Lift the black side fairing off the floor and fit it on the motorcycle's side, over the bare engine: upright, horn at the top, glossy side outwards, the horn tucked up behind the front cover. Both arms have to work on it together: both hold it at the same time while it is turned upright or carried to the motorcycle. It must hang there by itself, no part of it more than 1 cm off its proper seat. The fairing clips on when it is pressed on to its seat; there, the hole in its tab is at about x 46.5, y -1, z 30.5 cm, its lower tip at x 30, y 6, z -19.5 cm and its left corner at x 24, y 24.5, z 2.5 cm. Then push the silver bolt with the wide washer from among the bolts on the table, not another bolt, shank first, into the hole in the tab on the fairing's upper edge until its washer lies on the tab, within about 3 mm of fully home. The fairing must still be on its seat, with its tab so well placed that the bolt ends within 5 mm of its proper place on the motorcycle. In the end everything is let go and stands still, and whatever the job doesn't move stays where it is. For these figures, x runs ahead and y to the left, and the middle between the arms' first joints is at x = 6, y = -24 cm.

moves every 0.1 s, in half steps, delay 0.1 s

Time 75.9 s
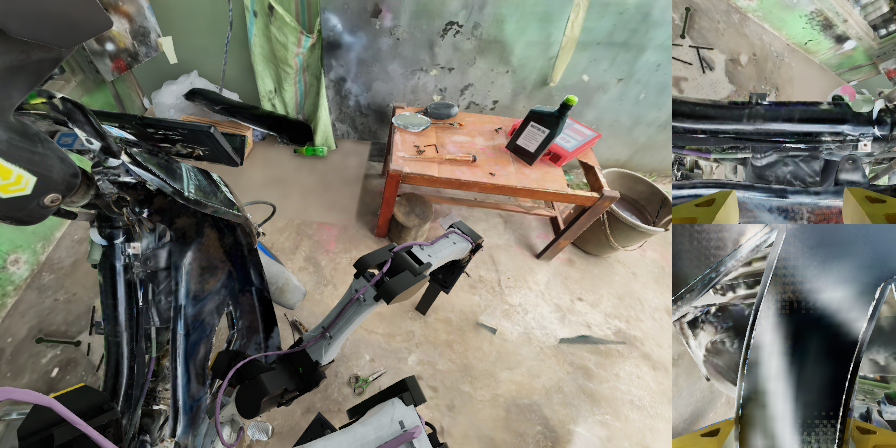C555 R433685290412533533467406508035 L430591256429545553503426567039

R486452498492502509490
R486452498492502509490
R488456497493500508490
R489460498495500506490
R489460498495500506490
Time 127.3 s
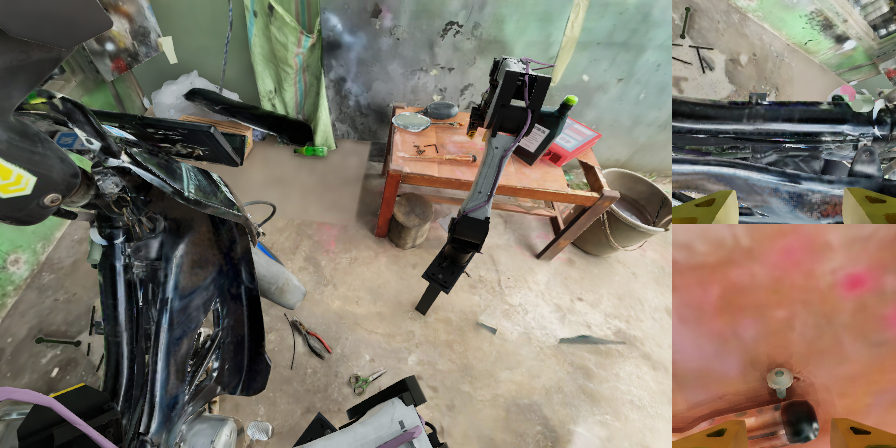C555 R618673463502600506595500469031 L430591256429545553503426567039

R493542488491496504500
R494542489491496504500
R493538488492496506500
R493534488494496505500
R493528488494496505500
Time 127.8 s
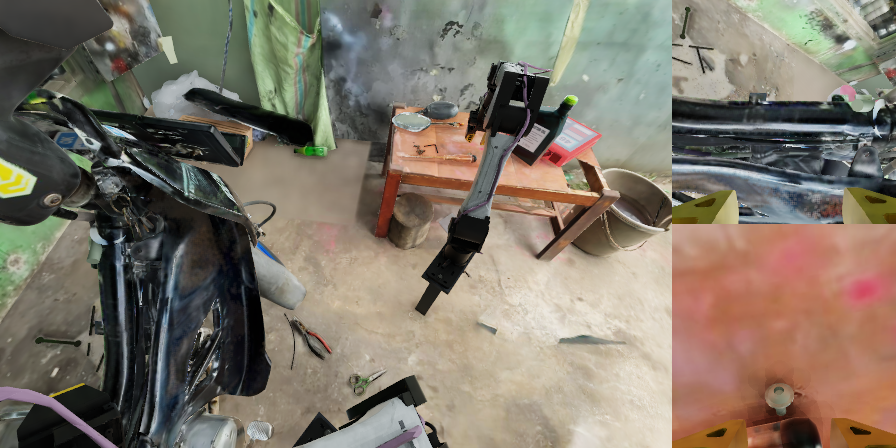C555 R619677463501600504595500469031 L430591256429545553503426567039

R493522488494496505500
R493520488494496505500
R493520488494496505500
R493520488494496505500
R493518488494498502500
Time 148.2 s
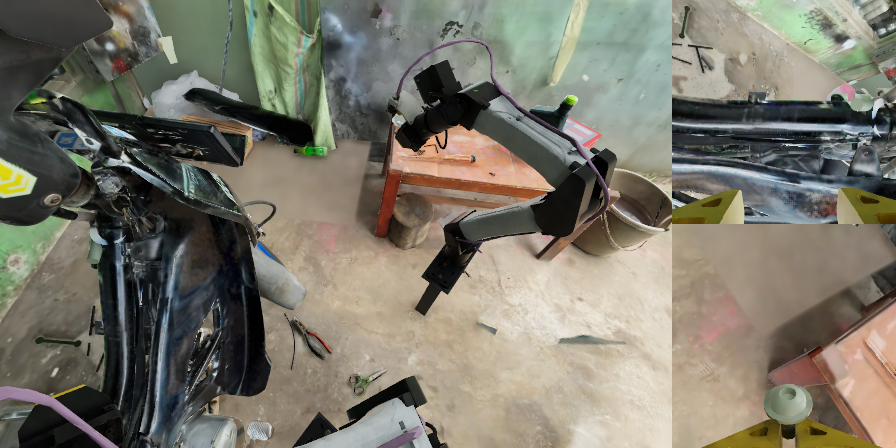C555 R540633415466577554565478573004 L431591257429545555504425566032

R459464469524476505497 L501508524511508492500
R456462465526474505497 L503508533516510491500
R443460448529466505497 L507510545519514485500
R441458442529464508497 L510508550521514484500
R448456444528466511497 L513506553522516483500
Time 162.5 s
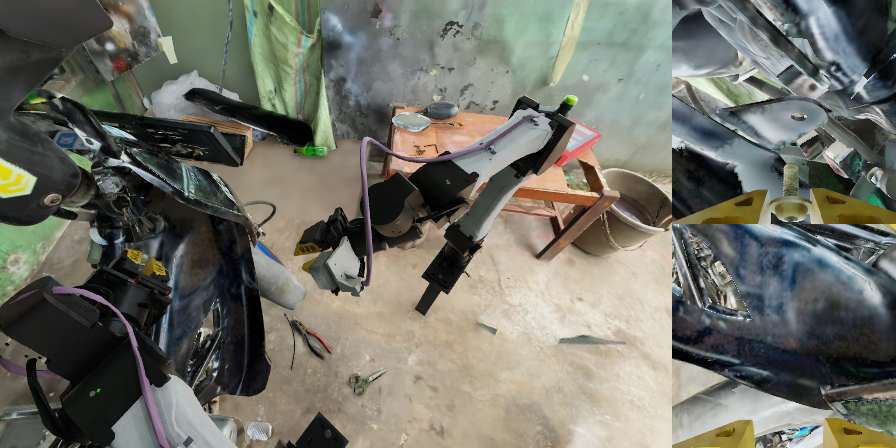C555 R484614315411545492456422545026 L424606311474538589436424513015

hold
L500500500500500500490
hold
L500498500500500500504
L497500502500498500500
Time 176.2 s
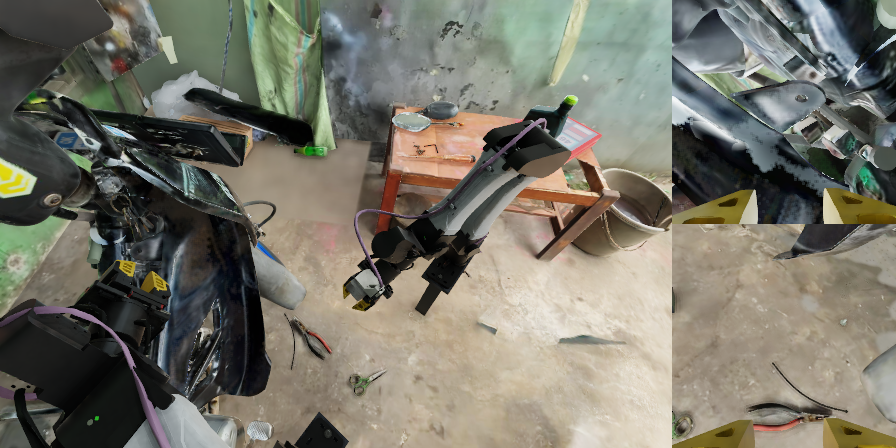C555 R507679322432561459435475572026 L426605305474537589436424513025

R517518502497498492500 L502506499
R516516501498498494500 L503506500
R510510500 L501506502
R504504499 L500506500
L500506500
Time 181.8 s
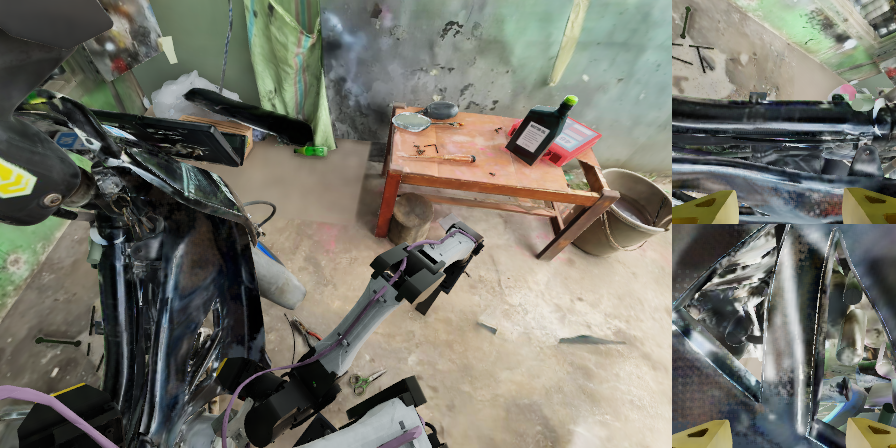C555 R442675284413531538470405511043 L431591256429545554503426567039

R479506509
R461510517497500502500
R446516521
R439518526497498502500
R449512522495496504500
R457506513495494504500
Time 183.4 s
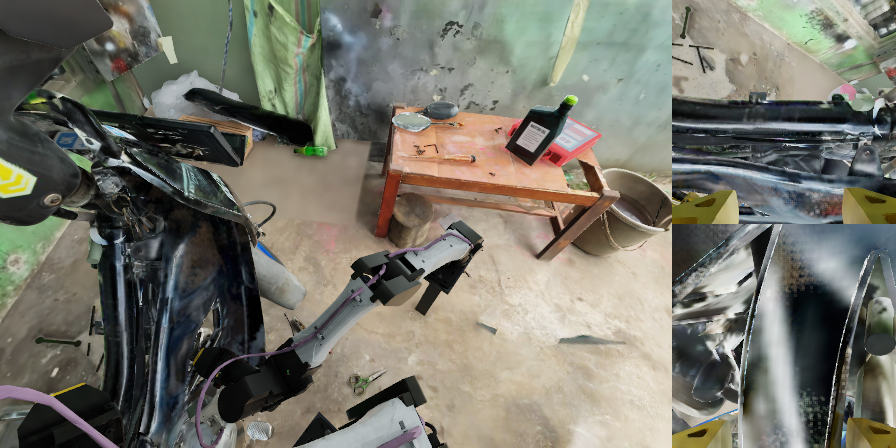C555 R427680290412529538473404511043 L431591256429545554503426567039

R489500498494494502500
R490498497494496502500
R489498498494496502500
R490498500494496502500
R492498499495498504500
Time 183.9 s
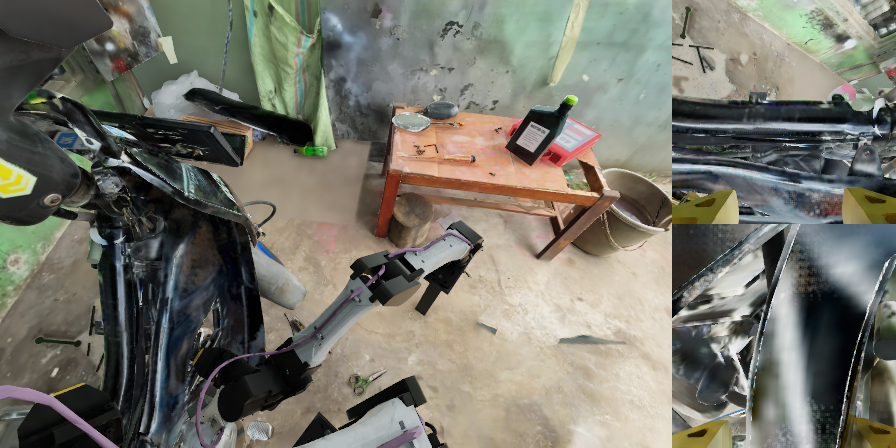C555 R427680290412530537472405511043 L431591256429545554503426567039

R494498499
R496498498
hold
hold
hold
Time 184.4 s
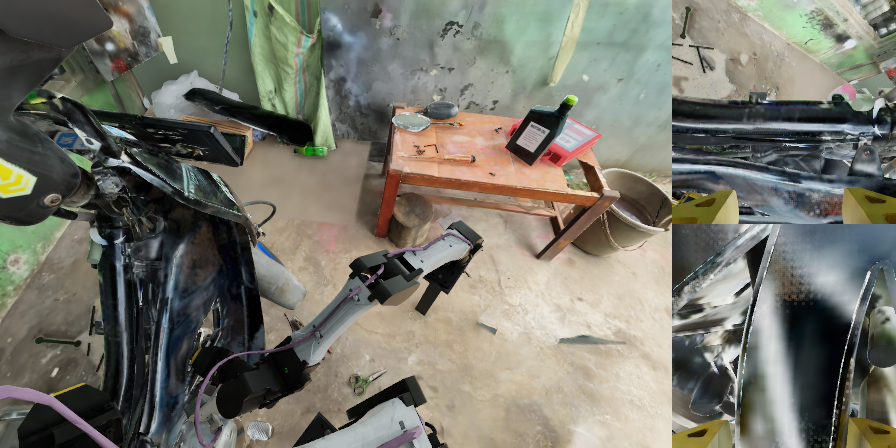C555 R426680290411529536473404512043 L431591256429545554503426567039

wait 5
R500502500
R496502501
R496504501
R494502502
R495498504
R498496504
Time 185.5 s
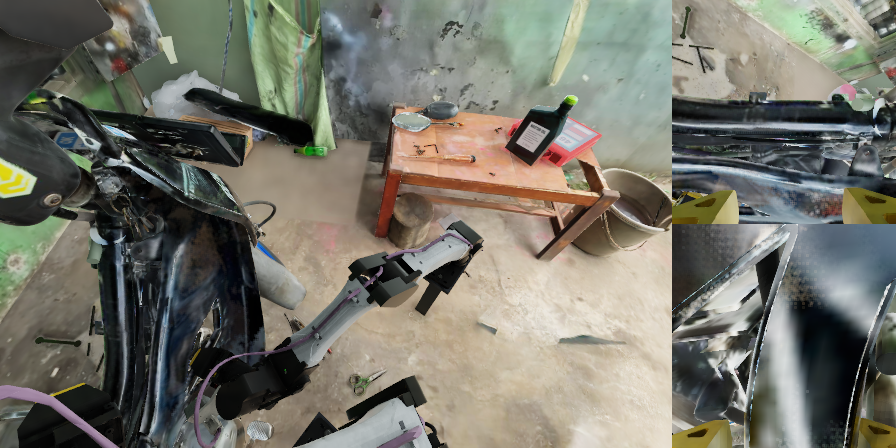C555 R425681289411529536474404513043 L431591256429545554503426567039

R498496504500500497460
R498498504500498497460
R500502503500498497465
R500502503500498497466
R500502503500498497466
R500502503
R501502504
R501502504
R501502504
R501502504
R501502504
R501502504
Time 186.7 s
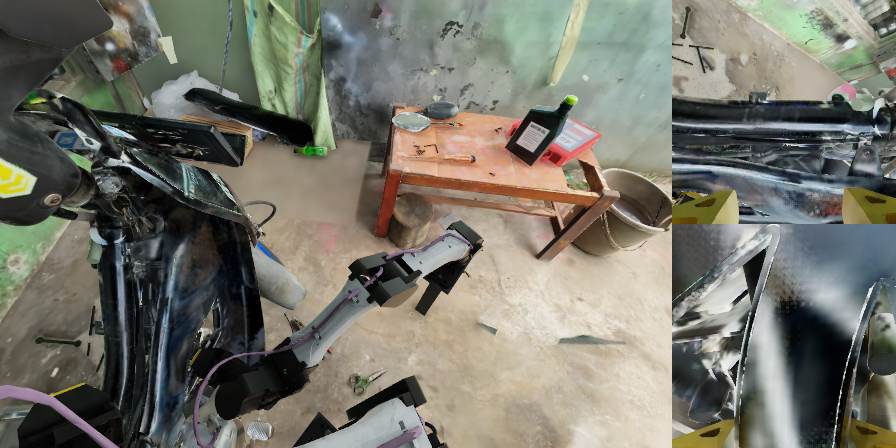C555 R425680290411528536475404513035 L431591256429545554503426567039

R501502504
R501502504
R501502504
R501502504
R501502504
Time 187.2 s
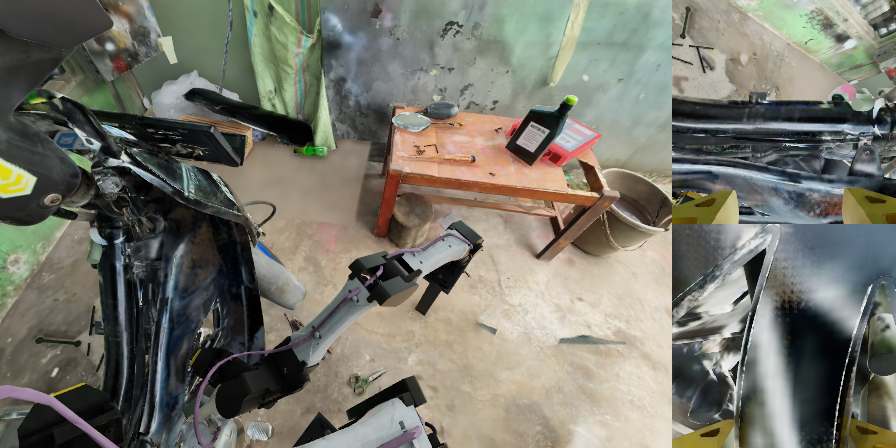C555 R425680290411529535474404513035 L431591256429545554503426567039

R500502503
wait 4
R504500502
R506498501
R510498500500500497490
R513498500
R516496498500498497490
R519496495
R522496496
R525494496504502499490
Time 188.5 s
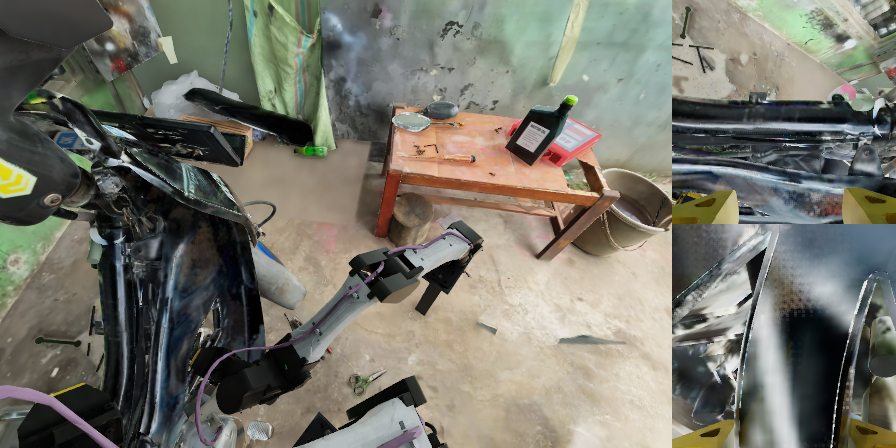C555 R425680289410531532472405514035 L431591256429545554503426567039

R528494497
R528494497504504499490
R524494499506506501490
R521494501507508502490
R520494503507508502490
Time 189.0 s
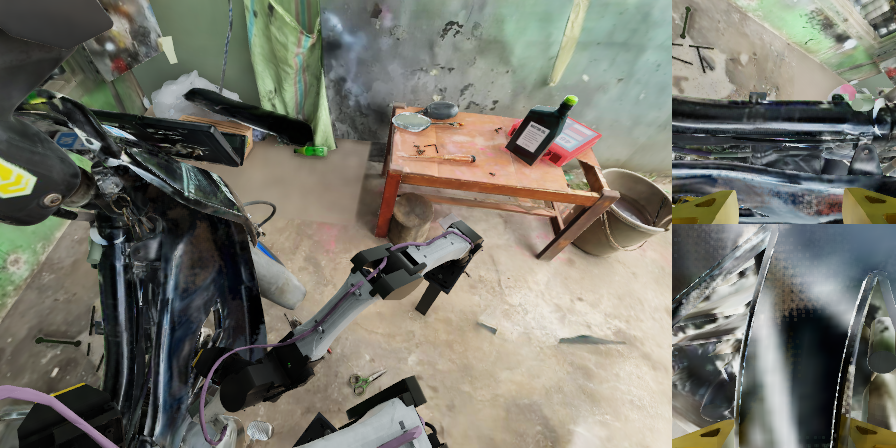C555 R427680288410533528470406514035 L431591256429545554503426567039

R520496503508510501490
R520496503508510501490
R518494504507510502490
R518494504507510502490
R518494504507510502490
R518496504508510501490
R518494504508510501490
R521494501508510501490
R526494501508508501490
R528494501508508501490
R532494499508506501490
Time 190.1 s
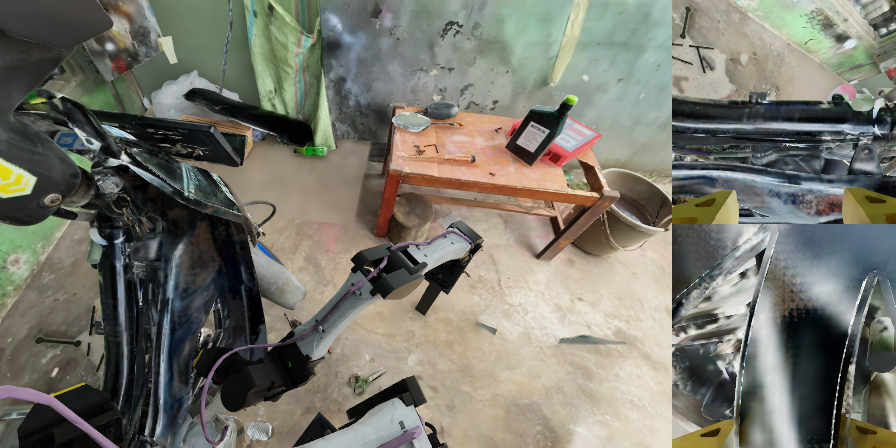C555 R427680288410533527470406514035 L431591256429545554503426567039

R531496501508508501490
R531496501508510501490
R532496503510510500490
R534496505511510502490
R532498506511512502490
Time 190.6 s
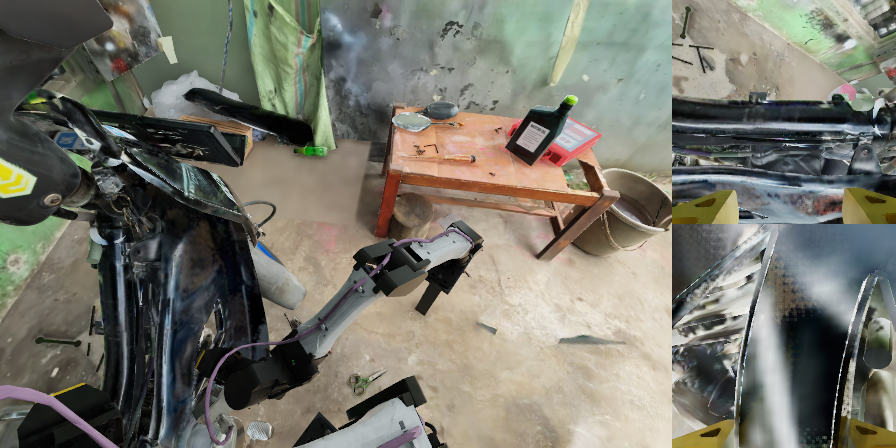C555 R429679287409535524468406515035 L431591256429545554503426567039

R526498508511512502490
R523500507512514503490
R523500510512514503490
R523498507512514503490
R523500510512514503490
R524500509512514503490
R523498510512514503490
R524498509512514503490
R523500510512514503490
R523500510512514503490
R523500510512514503490
R524494509512514503490
R524488509512514503490
R524486509512514503490
R522480509512514503490
R522480509512514503490
R522480509512514503490
R522480509512514503490
R522480509512514503490
R522480509512514503490
R522480509512514503490
R522480509512514503490
R522480509512514503490
R522480509512514503490
R522480509511514504490
R522480509512514503490
R523480507512514503490
R523480507512514503490
R522482509512514503490
R522480509512514503490
R522480509512514503490
R522480509512514503490
R522480509512514503490
R518484507510510503490
R515488503506506501490
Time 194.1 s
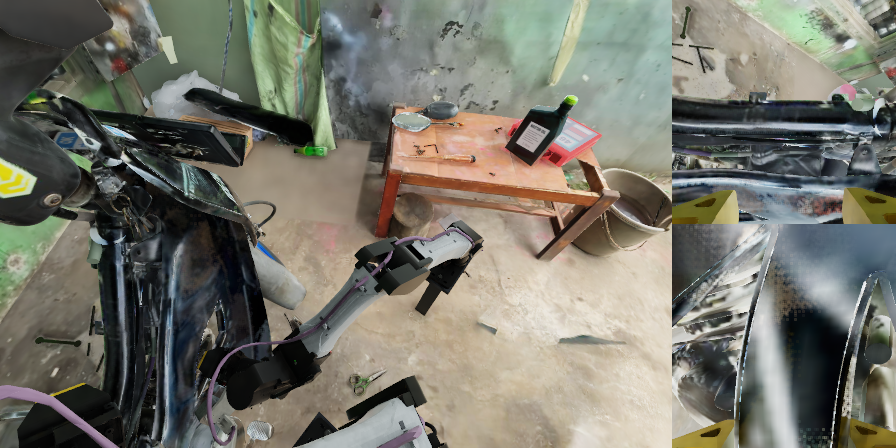C555 R430679287409536523467407515035 L431591256429545554503426567039

R511492502503502500490
R507494500500498500490
R507494500
R507496500
R507496500
R507496500
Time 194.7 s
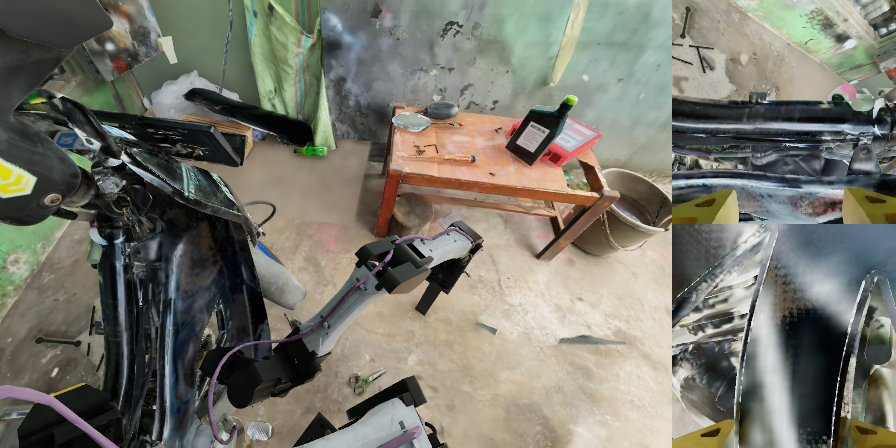C555 R430679287409536521466407515035 L431591256429545554503426567039

R507496500
R507496500
R507496500
R506496501
R506496501
R506498501
R506496501
R506496501
R506496501
R506496501
R506496501
R506496501
R506496501
R506496501
R506496501
R506496501
R506496501
R506498501
R506496501
R506496501
R506496501
R506498501
R506496501
R506496501
R503494498502500499490
R501490494499498498490
R501490494
R501488494
R501488494
R501488494
R501490494
R501490494
R501490494
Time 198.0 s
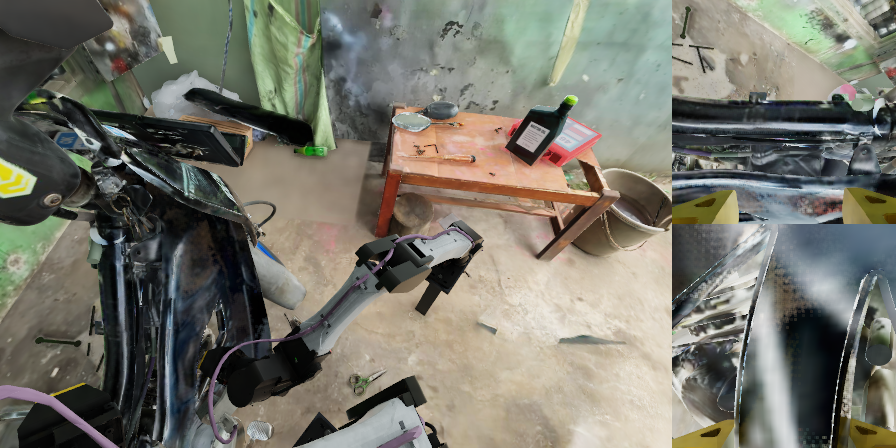C555 R430679287409537520466407515035 L431591256429545554503426567039

R501490494
R501490494
R499490496
R499490496
R499490496
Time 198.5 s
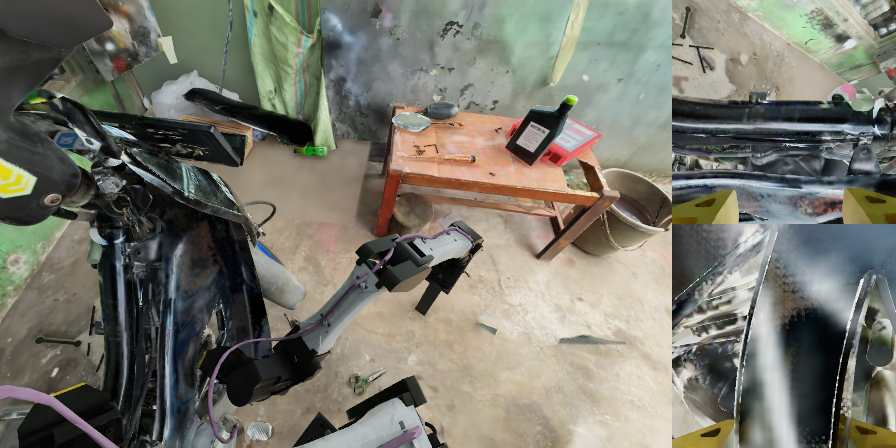C555 R430679287410538520465408515035 L431591256429545554503426567039

R499490496
R499490496
R499490496
R499490496
R499490496
R499490498
R499490498
R499490498
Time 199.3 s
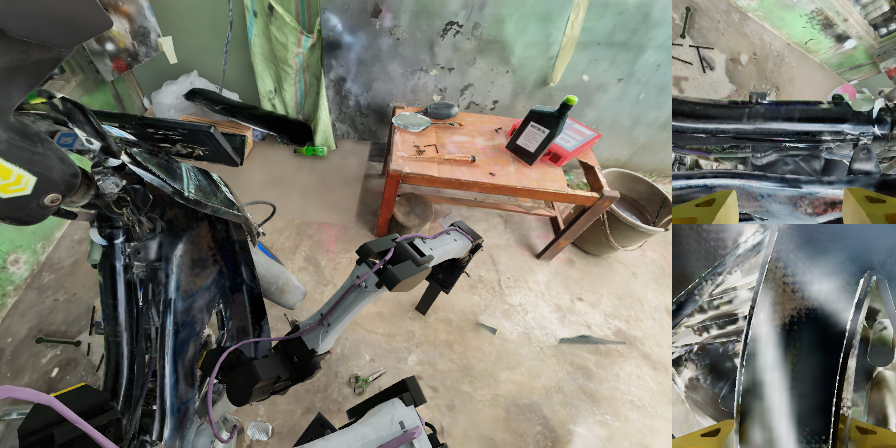C555 R430679287410539520464408516035 L431591256429545554503426567039

R499490498
R498490501
R498490501
R498490501
R498492501
R498492501
R498492501
R498492501
R498492501
R498492501
R503492500
R508494501500500500490
R514494499
R518496501499498498490
R518494501
R516494501
R514494502
R514494502
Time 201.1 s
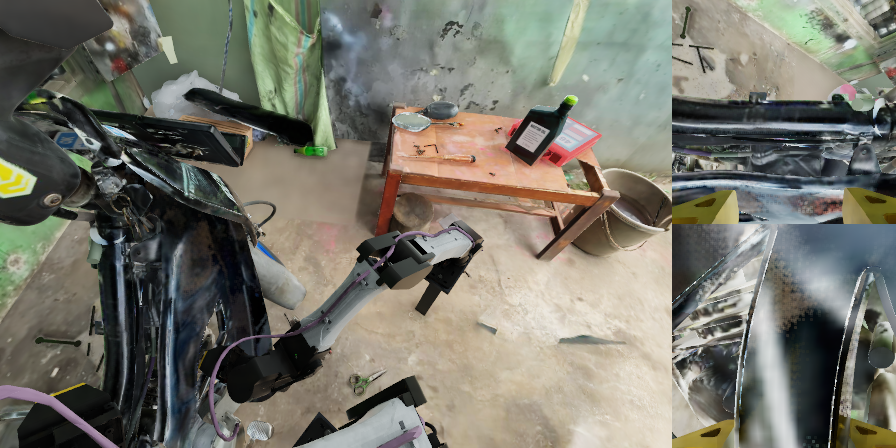C555 R430679286410540517463409516035 L431591256429545554503426567039

R514494502
R514494502
R514494502
R514494502
R514494502
R514494502504506502490
R514494502504506502490
R514494502503506500490
R514494502
R514494502504504502490
R514494502
R514494502504506502490
R514494502503506500490
R514494502503506500490
R514494502
R514494502504504502490
R514494502504504502490
R514494502504506502490
R514494502503506500490
R514494502503506500490
R516496498500502500490
R518498494499498498490
R518498494
R518498494
R518498494
R519498495
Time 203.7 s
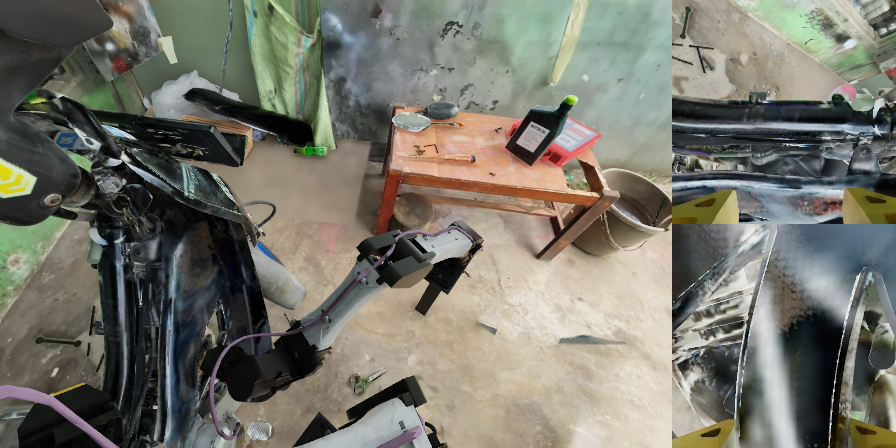C555 R431679286410540515462409516035 L431591256429545554503426567039

R519500495
R519498495
R519498495
R518498494
R519500495
R519498495
R518498494
R519498495
R518498497
R519498495
R519498495
R518498497
R519498495
R518498497
R518498497
R519498495
R519498495
R519500495
R523500487503500500490
R527502479504498499490
R531504471503496498490
R535506463503494498490
R535506463503494498490
R539506458505492496490
R540508454505492496490
R543508447505490496490
R545508443505488496490
R548510438505486496490
R550510434506486495490
R550512434505486494490
R550512434505486494490
R550510434506486495490
R550510434506486495490
R550510434505486494490
R550510434506486495490
R550512434506486495490
R550512434506486495490
R550512434505486494490
R550510434506486495490
R550512434506486495490
R550510434506486495490
R550510434505486494490
R556514428505484494490
R562516420507482492490
R567520414507480490490
R573522407507478490490
R573522407507478490490
R577524403509476488490
R581526398508476487490
R584528396508474487490
R586528392509474486490
R591530388509472486490
R591530388509472486490
R589530389509472486490
R589530389509472486490
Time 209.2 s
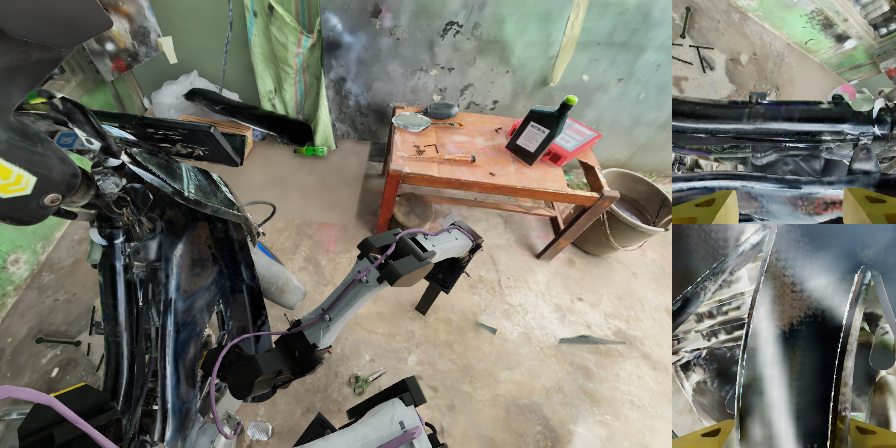C555 R431679286410541514461409516035 L431591256429545554503426567039

R589530389509472486490
R589530389509472486490
R589530389509472486490
R589530389509472486490
R589530389509472486490
R589530389509472486490
R589532389509472486490
R589532389509472486490
R589532389509472486490
R589530389509472486490
R500500500500500500490
hold
R503500490
R502500489
R502500489
R502500489
R503500488
R502502489
R505500484
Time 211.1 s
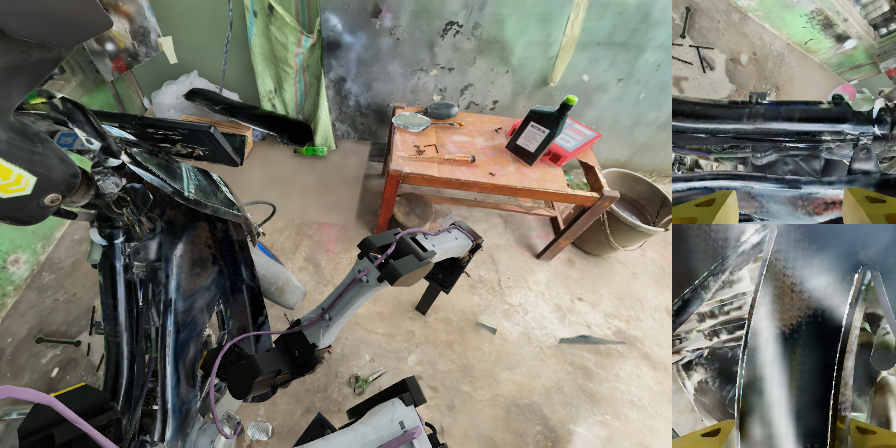C555 R431679286410542513460410516035 L431591256429545554503426567039

R507500477501496502490
R509500473
R511500469501494502490
R511500469501494502490
R513500470501494502490
R513502470501494502490
R513502470
R513502470
R513502470
R513502470
R513502470
R513502470
R513502470
R513502470
R513502470
R513502470
R513502470
R513502470
R513502470
R513502470
R513502470
R513502470
R513502470
R513502470
R513502470
R513502470
R513502470
R513502470
R513502470
R513502470
R513502470
R513502470
R513502470
R513502470
R513502470
R513502470
R513502470
R517500469503496500490
R521496469504498502490
R525494471507500502490
R528488471508502504490
R533486470510504503490
R535484471512506503490
R541480471514506505490
R544478472515508503490
R544478472515508503490
R544478472515508503490
R544478472515508503490
R544478472515508503490
R544478472515508503490
R544478472515508503490
R544478472515508503490
R544478472515508503490
R544478472515508503490
R544478472515508503490
R544478472515508503490
R544478472515508503490
R547474472516510505490
R549470472519512505490
R552466473519512505490
R555462473520514507490
R558458474522516506490
R561454474523516507490
R563450474524518509490
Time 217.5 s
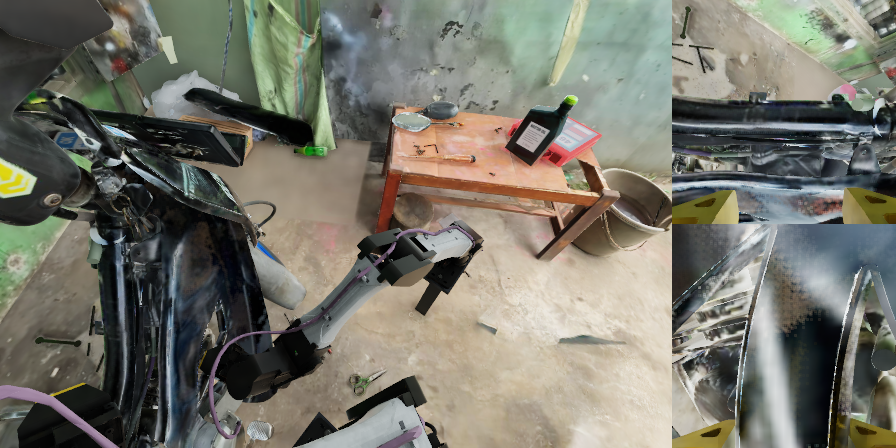C555 R431679286410542513460410516035 L431591256429545554503426567039

R566448475526520508490
R569444475527520509490
R572440476528522511490
R569440475528522511490
R567440476527520509490
R567442476527520509490
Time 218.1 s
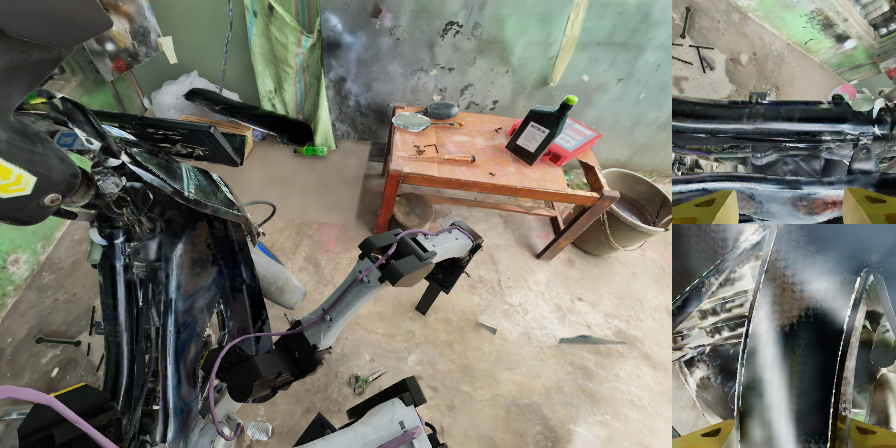C555 R431679286411542515460410516035 L431591256429545554503426567039

R566442478527520509490
R566442478527518509490
R565442476527518509490
R565442476527518509490
R565442476527518509490
R565442476527518509490
R565442476527518509490
R569446478529518508490
R573452477530518507490
R577456476531518504490
R580460477534518502490
R583464477536518501490
R587468476537518499490
R590474477539516498490
R595476476540516497490
R595478476540516497490
R593478477540516497490
R593476477540516497490
R593478477540516497490
R593478477540516497490
R593478477540516497490
R593478477540516497490
R593478477540516497490
R593478477540516497490
R593478477540516497490
R593478477540516497490
R593476477540516497490
R500500500500500500490
hold
R502498493
R502498493
R501498492
R498498491
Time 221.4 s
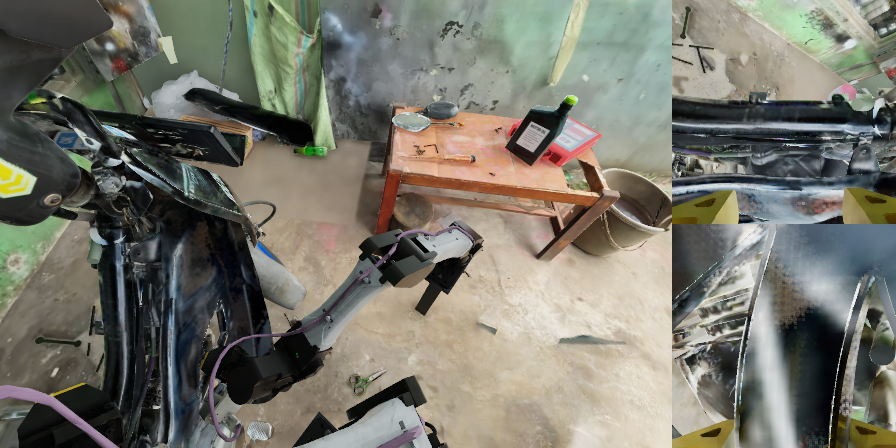C555 R432679286411543516460410516035 L431591256429545554503426567039

R497498490
R494498489
R493498490
R494500492
R494500492
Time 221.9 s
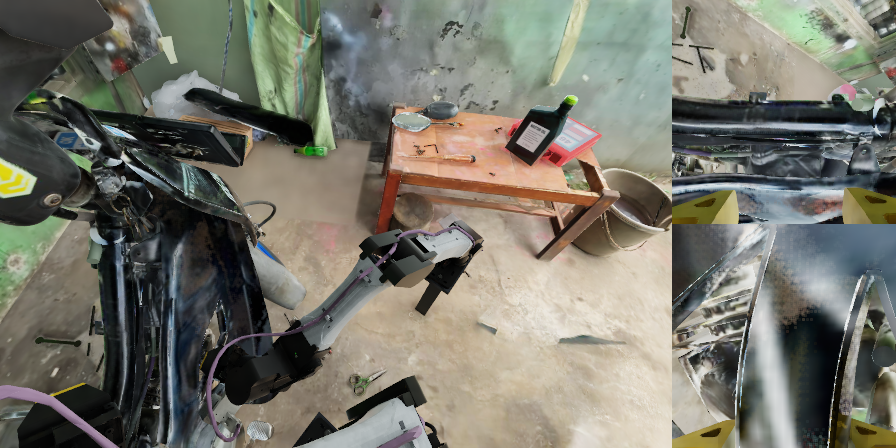C555 R432679286412544515458411517035 L431591256429545554503426567039

R494498489
R494498492
R489500496506504508490
R486500498508508511490
R482500503511512514490
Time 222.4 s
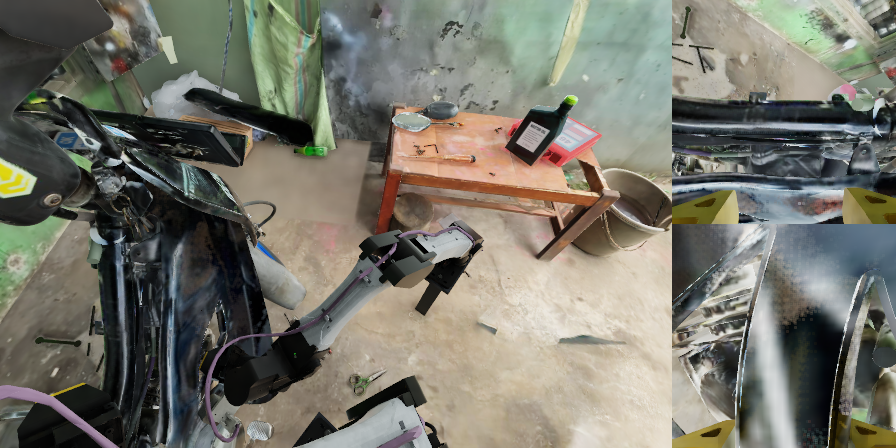C555 R432679286412545516458411517035 L431591256429545554503426567039

R479500506512514516490
R478500507515516519490
R477498510514518522490
R479498509515518523490
R480496510515518523490
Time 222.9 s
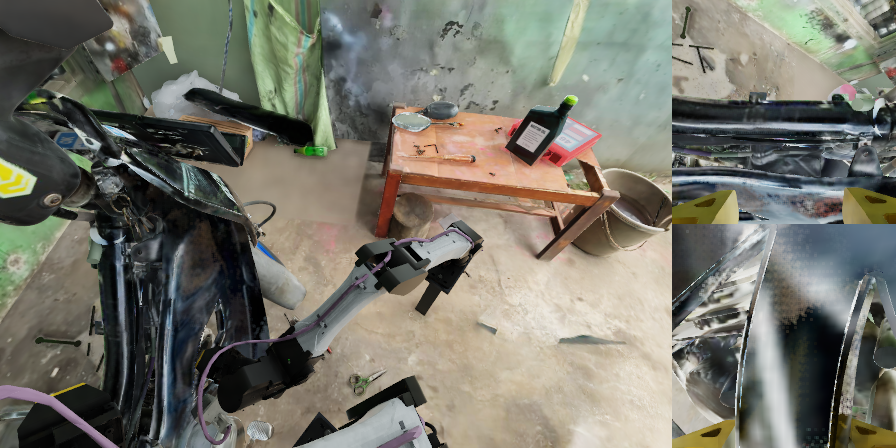C555 R429680287412541525462409515035 L431591256429545554503426567039

R478488511512520526490
R477486515509520526490
R479488519507518522490
R487494515507514520490
R490498513505510516490
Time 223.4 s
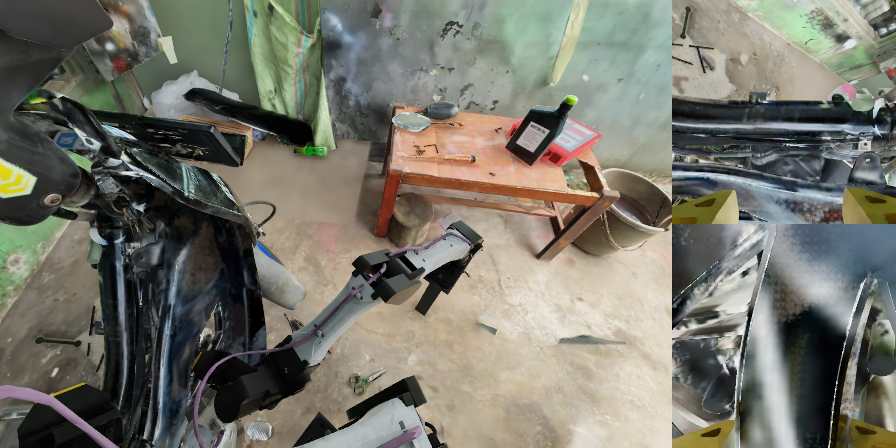C555 R427680288412534533468406512035 L431591256429545554503426567039

R490498513505510516490
R490498513505510516490
R488498514505510516490
R488496511504508515490
R488494511501506512490
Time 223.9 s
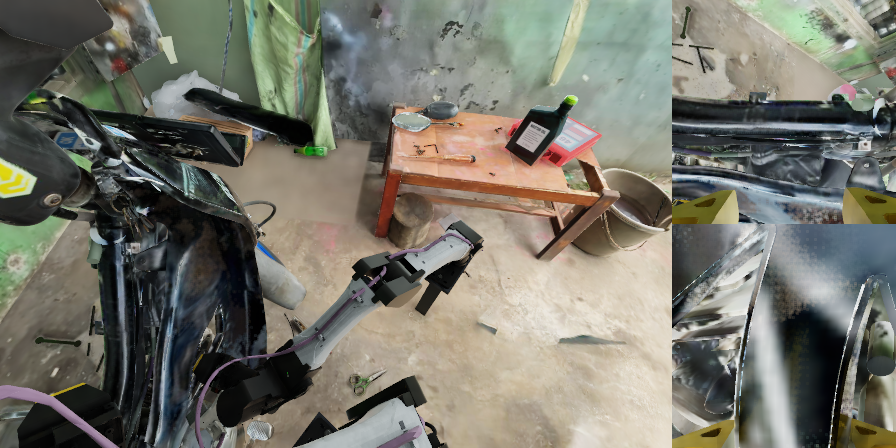C555 R427680286412532534470405511035 L431591256429545554503426567039

R488494517500506510490
R486494518499506508490
R486496518499504508490
R486496518496504508490
R485498517496504508490
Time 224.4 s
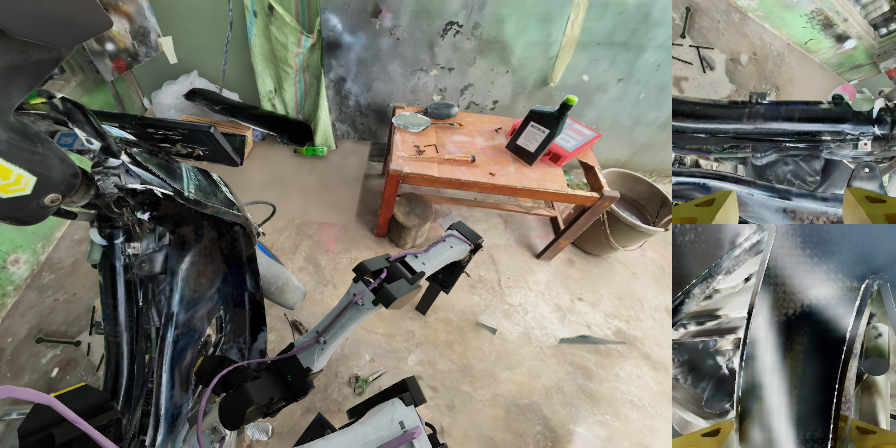C555 R428680286411530536472405509035 L431591256429545554503426567039

R485498517496504508490
R497504512496502505490
R508512507495500504490
R517518502496498501490
R524522502496498498490
R530524503498496491490
R534528499500492487490
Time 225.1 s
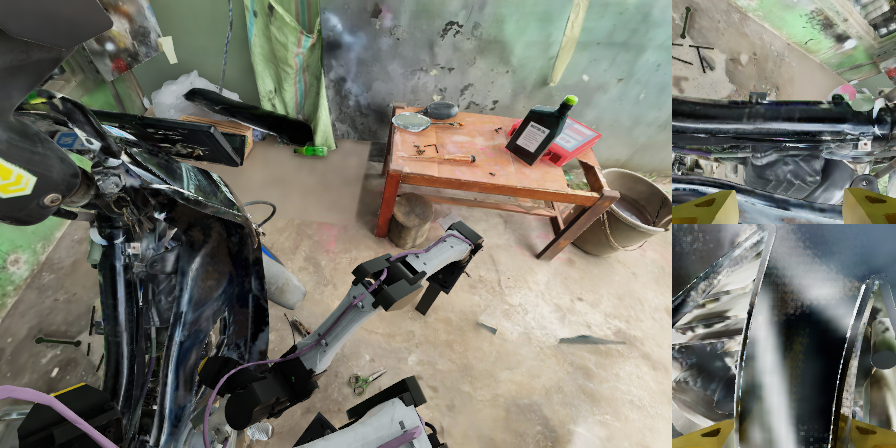C555 R429681286410527535475404512035 L431591256429545554503426567039

R535530496502490486490
R531532494501488484490
R528526487500484487490
R528528487502482489490
R526528485500478490490
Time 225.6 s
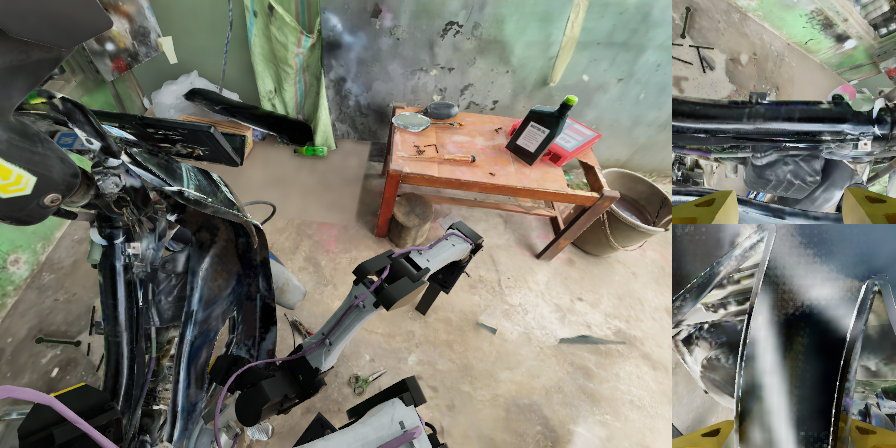C555 R433686288411530534473405512035 L431591256429545554503426567039

R523528485500476490490
R521522481503478488490
R520522477505476486490
R521526474508474487490
R523528475508474484490
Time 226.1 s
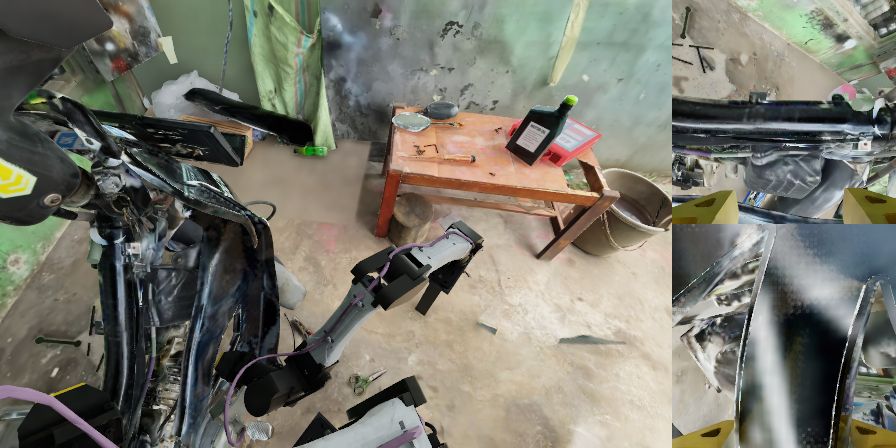C555 R434688289409528531475404515035 L431591256429545554503426567039

R524532472508472484490
R524536472508470484490
R524540472508470481490
R524538472508472481490
R524536472510476480490
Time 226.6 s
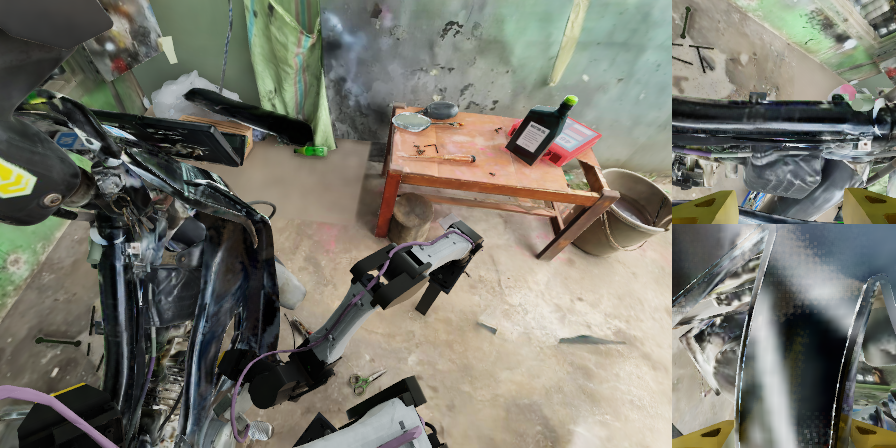C555 R435688290408526528477404514035 L431591256429545554503426567039

R524536472510476480490
R524536472510476480490
R524536472510476480490
R524536472509478478490
R521536471508480481490
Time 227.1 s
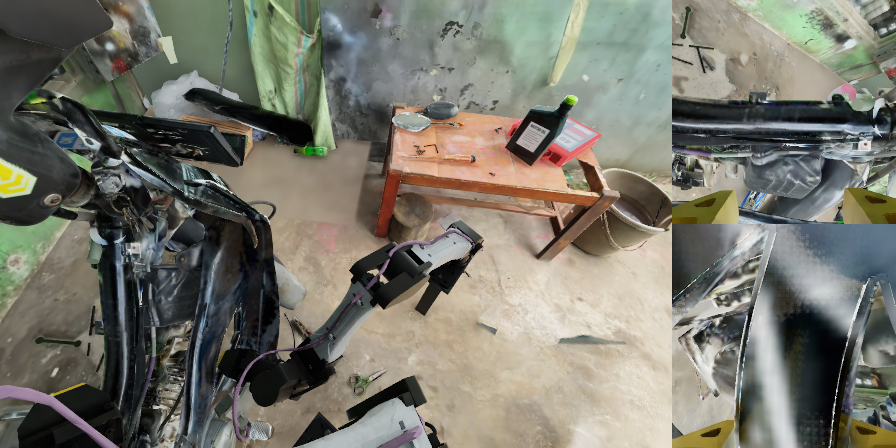C555 R435688290407526527476404513035 L431591256429545554503426567039

R518534471507480482490
R517534472507482482490
R515534473508484484490
R513534475506486485490
R512532476508486487490
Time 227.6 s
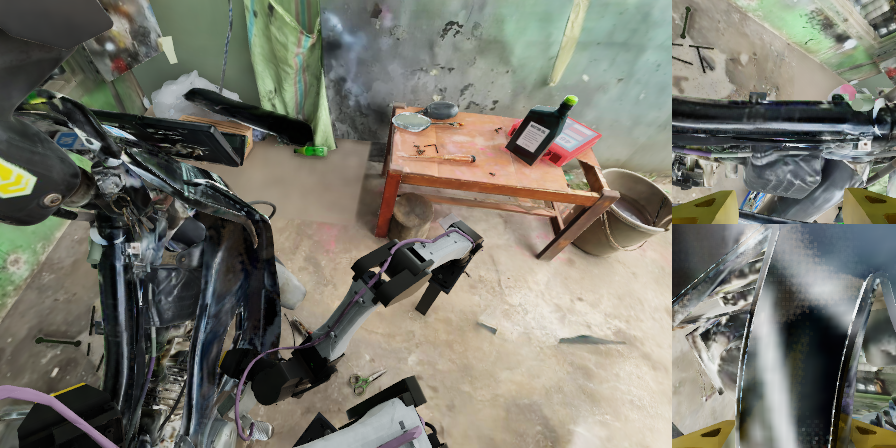C555 R436688290407528525475404513035 L431591256429545554503426567039

R510532477508486487490
R510530477508486487490
R510530477506486488490
R507520482506488488490
R502510486504492489490
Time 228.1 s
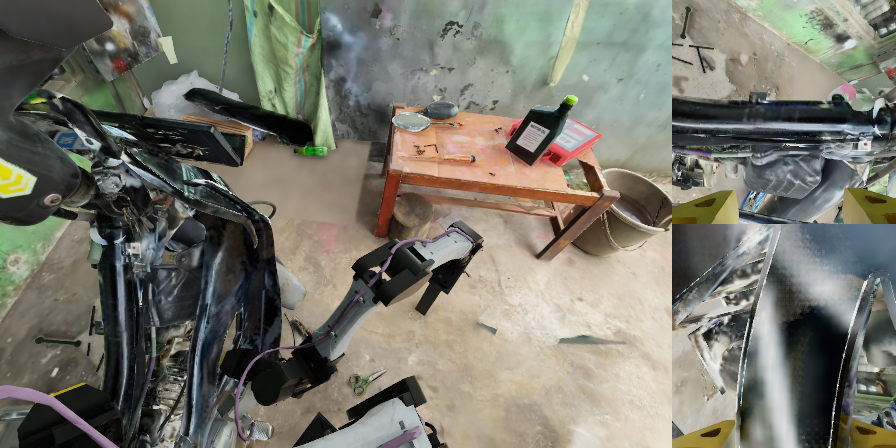C555 R436688289407529524474404513035 L431591256429545554503426567039

R500502490504494492490
R495494494504496492490
R490488497504498495490
R487484500502500496490
R484482502
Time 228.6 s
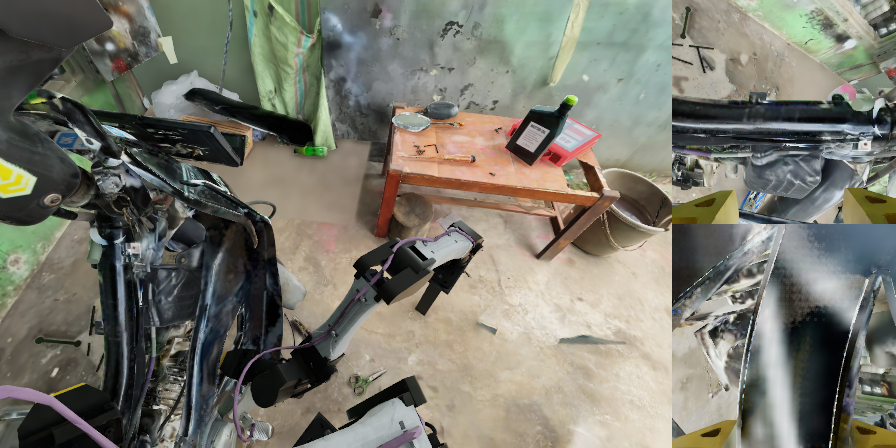C555 R436688289408532524470405512035 L431591256429545554503426567039

R482484503
R481484505498500504490
R478484504498500504490
R481484505
R482482503498502507490
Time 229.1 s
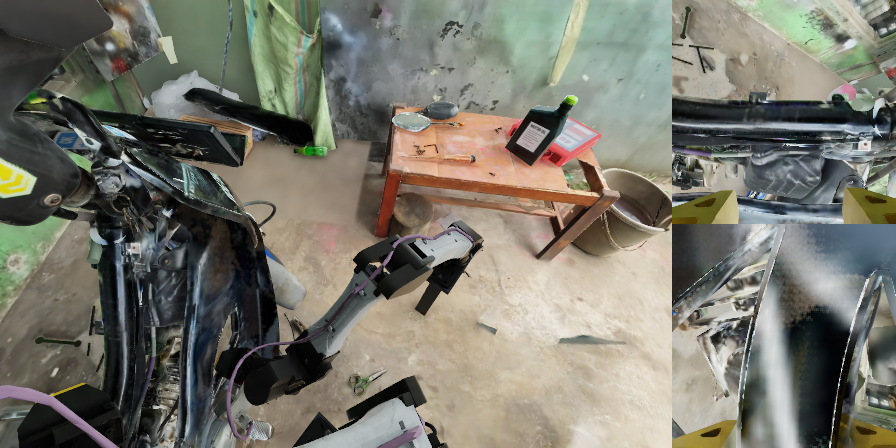C555 R435687289410537521464407511035 L431591256429545554503426567039

R486484505499504508490
R488484504499506508490
R488482504500506510490
R489482506500506510490
R489484506498506511490
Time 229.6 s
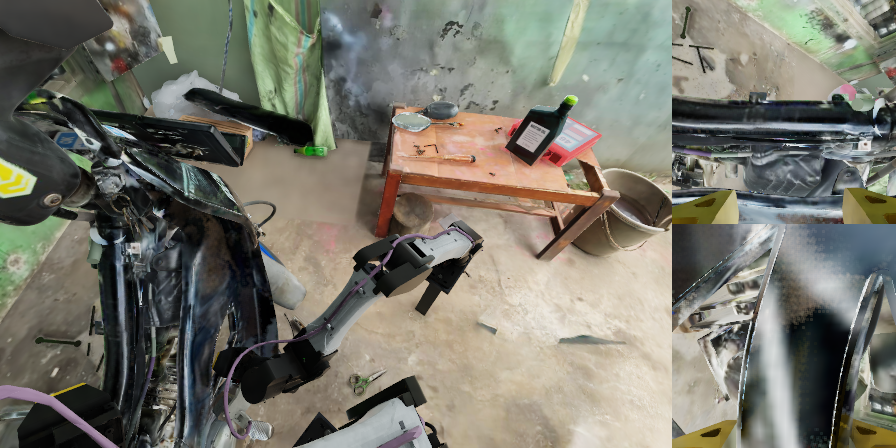C555 R434687289410538520463408510035 L431591256429545554503426567039

R489484506498506511490
R495482506498502511490
R499480508498496511490
R503480508498492514490
R505480506498492514490
R502478506499492516490
